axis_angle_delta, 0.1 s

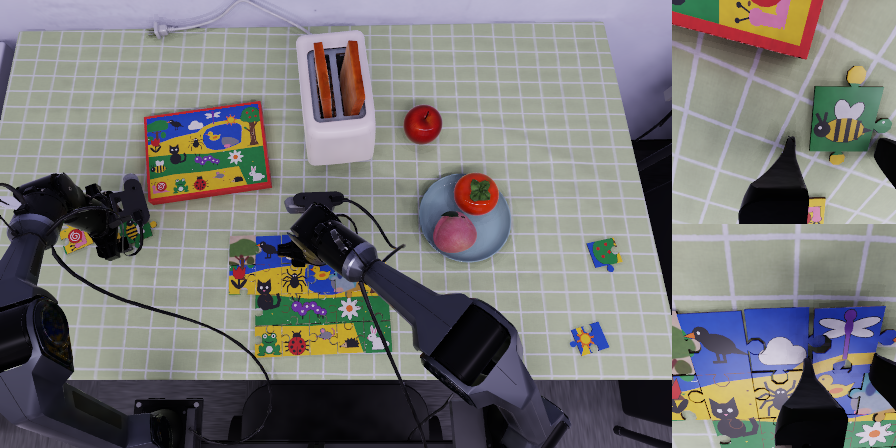R 300 21 19, 0 -1 -100, 1 -100 1, 49. L 361 411 11, 0 0 -100, -94 -35 0, 68. Camera 149 -3 848, 25 -1 -97, -2 -100 0

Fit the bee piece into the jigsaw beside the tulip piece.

right position: -0.1 0.0 -0.3; rotation: 0.72 -0.69 -0.01 0.4; gripper: 4.3
left position: -0.2 -0.1 -0.2; rotation: -0.91 -0.36 0.21 0.1; gripper: 6.8
